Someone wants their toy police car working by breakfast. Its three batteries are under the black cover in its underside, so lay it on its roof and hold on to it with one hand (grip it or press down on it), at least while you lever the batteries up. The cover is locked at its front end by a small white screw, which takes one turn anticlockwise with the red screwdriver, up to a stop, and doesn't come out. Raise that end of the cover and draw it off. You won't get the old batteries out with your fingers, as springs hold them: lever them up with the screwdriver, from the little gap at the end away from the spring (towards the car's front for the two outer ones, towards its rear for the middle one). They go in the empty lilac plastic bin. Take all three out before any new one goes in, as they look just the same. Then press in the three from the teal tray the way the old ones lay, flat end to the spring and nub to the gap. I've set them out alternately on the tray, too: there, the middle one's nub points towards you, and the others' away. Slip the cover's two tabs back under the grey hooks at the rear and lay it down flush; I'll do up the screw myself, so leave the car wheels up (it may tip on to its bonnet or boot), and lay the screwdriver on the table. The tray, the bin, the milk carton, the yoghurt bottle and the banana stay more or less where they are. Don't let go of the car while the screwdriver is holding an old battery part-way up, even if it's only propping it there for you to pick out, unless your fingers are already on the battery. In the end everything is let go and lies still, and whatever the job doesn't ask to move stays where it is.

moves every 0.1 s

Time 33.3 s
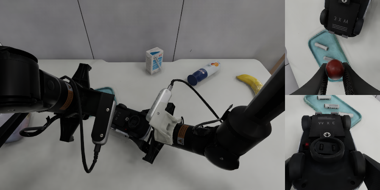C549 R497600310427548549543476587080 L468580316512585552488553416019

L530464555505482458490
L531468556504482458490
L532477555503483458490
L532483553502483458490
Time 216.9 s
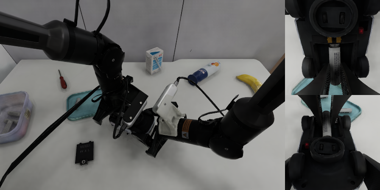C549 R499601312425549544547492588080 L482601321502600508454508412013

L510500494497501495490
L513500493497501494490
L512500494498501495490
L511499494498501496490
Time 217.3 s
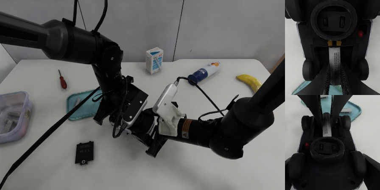C549 R499601312425549544547492588080 L483601321505600507454508412013

L509500495499501497490
L509500495
L508500495
L508500495
L508500496
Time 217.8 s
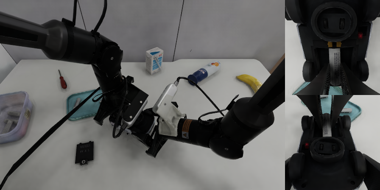C549 R499601312425549544547492588080 L483601321506600506454508412013

L507499496
L506499496
L506500496
L506500497
L506499497
L506499496
L506499496
L506499497
L506500497
L506499497
L506500497498500496490
L506501497496501493490
L506502497495501491490
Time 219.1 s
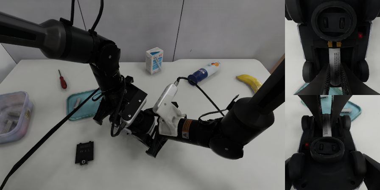C549 R499601312425549544547492588080 L483601321509599504454508412013

L506503497495501490490
L505503497495501490490
L505503497495501490490
L505503497495501491490
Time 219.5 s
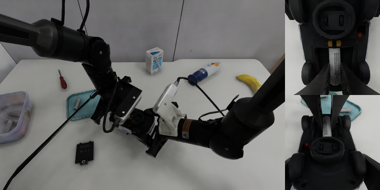C549 R499601312425549544547492588080 L483602321520598499454508412013

L505503497495502491490
L504502497496501494490
L504502497497501497490
L501502498
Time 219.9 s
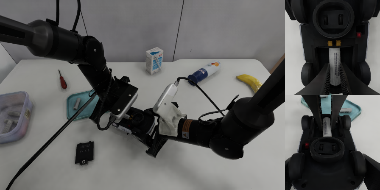C549 R499601312425549544547492588080 L484602321526596496453509412013

L499502500
L496502501
L494501502
L494501502
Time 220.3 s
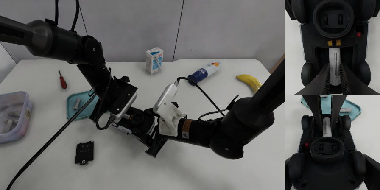C549 R499601312425549544547492588080 L484602321527596495453509412013

L495501502
L495502501
L495502501
L495501502
L495501502
L495501501
L495501502
L496501502
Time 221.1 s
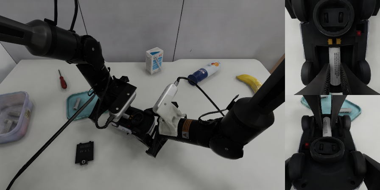C549 R499601312425549544547492588080 L483602321527596495454508412013

L497501502
L498501501
L498501501
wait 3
L499501501501500500514
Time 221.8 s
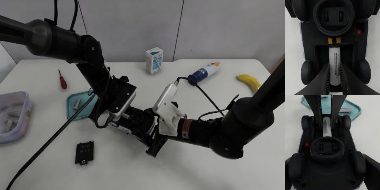C549 R499601312425549544547492588080 L483602321527596494454508412014

L499500501501500500512
L499501500500500500509
L500498499
L501496500
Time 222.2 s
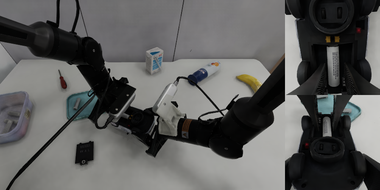C549 R499601312425549544546491588080 L482604321526596494453507412023

L501496500
L500491500
L500486500501499500500
L500484499503499504500
L501483498505498508500
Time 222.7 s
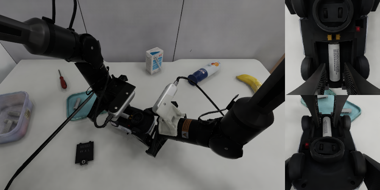C549 R499601312425549544546491588080 L482601321524597496454508412023

L502487498503499507500
L502490499502499503500
L502493500
L502494500
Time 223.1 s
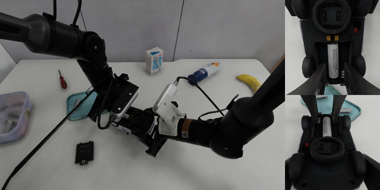C549 R499601312425549544547491588080 L482600321520598499454508412023

L502495500
L502495500
L502496500
L502497500
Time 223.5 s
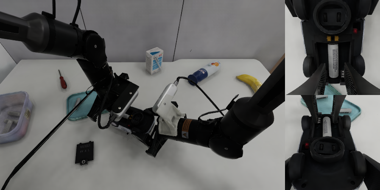C549 R499601312425549544547491588080 L482599321520598499454508411023

L502498500
hold
hold
hold
hold
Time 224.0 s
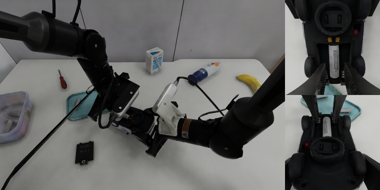C549 R499601312425549544547491588080 L483599321520598499454508412023

L500500500500500500484
L500500501500500500484
L500500500500500500492
hold
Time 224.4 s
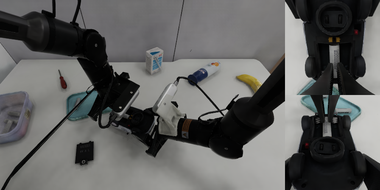C549 R499601312425549544547491588080 L483598321520598499454509412005

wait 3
L499506501
L499511502
L500514501
L499516499
L499518498
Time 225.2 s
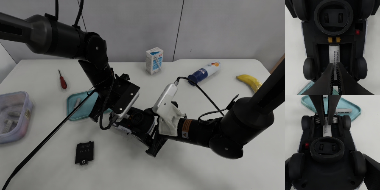C549 R499601312425549544547492588080 L483600321520598499454509411004

L499518497
L499516497
L498515497
L498514496
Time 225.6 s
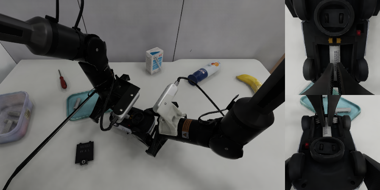C549 R499601312425549545548493588080 L483601321521598500454510412004

L498514496
L498514496
L498514497
L497513497
L498511497
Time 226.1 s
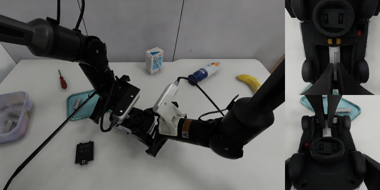C549 R499601312425549545547492588080 L483602321521598500454510412004

L498510497
L498510497
L498510497
L498510497
L498510497
L498510497
L498510497
L498510497
L498510497
L497499498
L496487498
L496481503497496502500
L496474509497491502500
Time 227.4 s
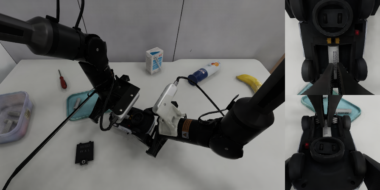C549 R499601312425549545546490588080 L483600321520598498455507411004

L496471523498480501500
L495472535499471500500
L494475543500464501509
L492480546499461501509
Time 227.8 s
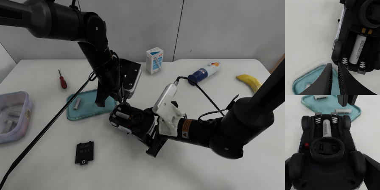C549 R499601312425549545546491588080 L482593332519598503485506401010

L489487545498459502514
L488490542497459502510
L486497537496459503514
L484501533495460504509
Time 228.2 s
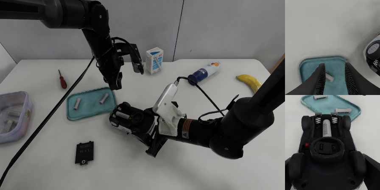C549 R499601312425549545547492588080 L479593345513599507529503404027

L480508525494460505509
L478511520493460506505
L476514514492460506500
L475515511492460507500
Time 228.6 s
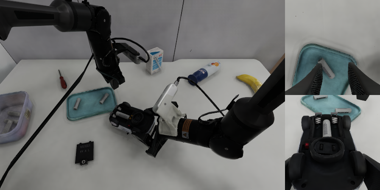C549 R499601312425549545547492588080 L472599350504600502567499426034

L476515508492462507500
L477514507492463507500
L482513506495471505500
L486512505496477504500
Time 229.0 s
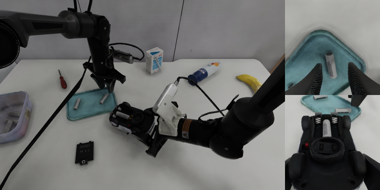C549 R499601312425549545547492588080 L466606351497600494590500455034

L492505504499487502500
L496498504500493501500
L498493504501497500500
L498492504
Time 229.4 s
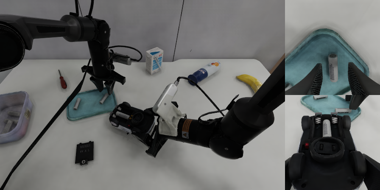C549 R499601312425549545547492588080 L465609351497600492593500462034

L498493504
L498493504
L498493503
L498495502
L499496501
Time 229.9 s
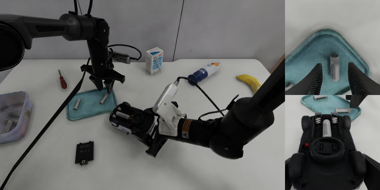C549 R499601312425549545547492588080 L464608352497600492593500463034

L500496501
L500497501
L500497501
hold
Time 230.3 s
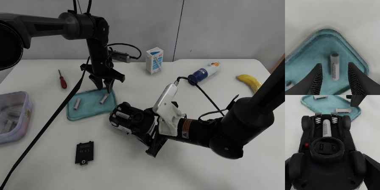C549 R499601312425549545547492588080 L464607352497600493593500464034

hold
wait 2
L500508499500500500493
L500516499500500500493
L500519499500500500495
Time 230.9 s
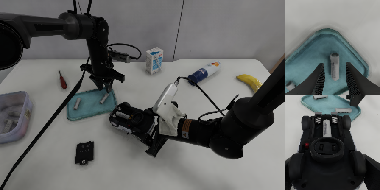C549 R499601312425549545547492588080 L464608352497600493593500464027

L500520499
L500521499
L500520499
L499517499
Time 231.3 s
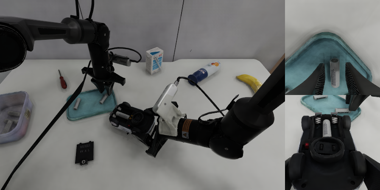C549 R499601312425549545547492588080 L465611352497600493593500463027

L499513498
L499511498
L499510498
L500509499
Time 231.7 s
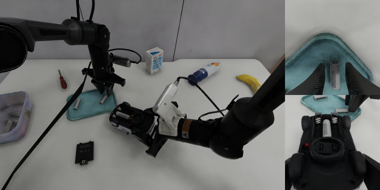C549 R499601312425549545547492588080 L464612352497600493593500463027

L500509499
L499508499
L499505499
L500502499
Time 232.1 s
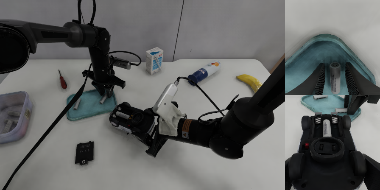C549 R499601312425549545547492588080 L464614352497600492593500464027

hold
hold
hold
L500500500500500500474
L500500500500500500474
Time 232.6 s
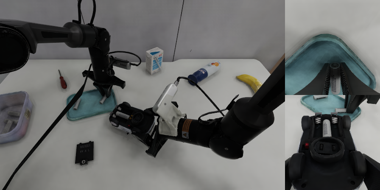C549 R499601312425549545547492588080 L464614352497600492593500464013

L500500500500500500487
L500500500500500500489
L500500500500500500489
L500500500500500500489
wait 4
L500488500
L500477499
L503471494501511497490
L507467489501521494490
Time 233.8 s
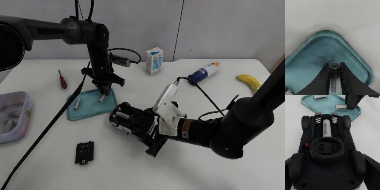C549 R499601312425549545547492588080 L464610351497600493591500460013

L510466482502532492490
L514468475501537490490
L517468471502540488490
L520468471503541487490
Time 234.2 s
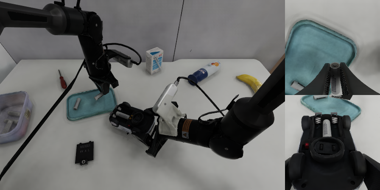C549 R499601312425549545547492588080 L467600343505600493569492428013

L520469470505540486490
L521470469506540486490
L522473468506540486490
L523476467507540486490
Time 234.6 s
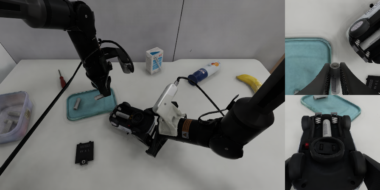C549 R499601312425549545547492588080 L472592333516598493530488405013

L525482465507540485490
L526486464508539484490
L527493464509539484490
L528498464509538483490
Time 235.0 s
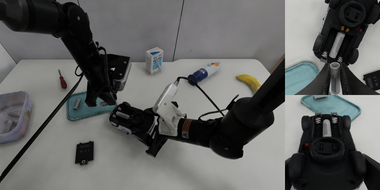C549 R499601312425549545547492588080 L479589322528595490485494401013

L526502469509534484490
L523504474508530485490
L518508484506520490490
L514512491504512493490
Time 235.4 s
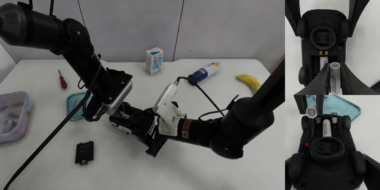C549 R499601312425549545547492588080 L485592314537592487456505410013

L509509496502505496490
L506506497501502498490
L504501497
L504500497
